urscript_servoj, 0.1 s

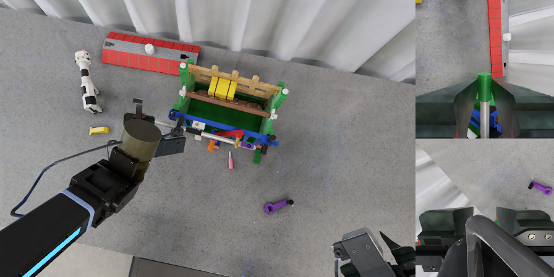R joints -12 60 37 -26 -1 -58, 290 -316 258, 65 -12 -75, -52 66 -55, 36. L joints -21 112 59 4 -25 77, 456 159 164, 70 18 -69, 71 -6 70, 17. Camera 311 -16 768, 21 3 -98, 18 -98 1
servoj([-0.2102, 1.0518, 0.6496, -0.4538, -0.0149, -1.0046]) # right
rq_move(147) # right
servoj([-0.3711, 1.9609, 1.0287, 0.0642, -0.4414, 1.3510]) # left
rq_move(205) # left

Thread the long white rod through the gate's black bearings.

rq_move(145) # right
servoj([-0.3906, 1.9620, 1.0334, 0.0592, -0.4528, 1.3358]) # left
rq_move(255) # left
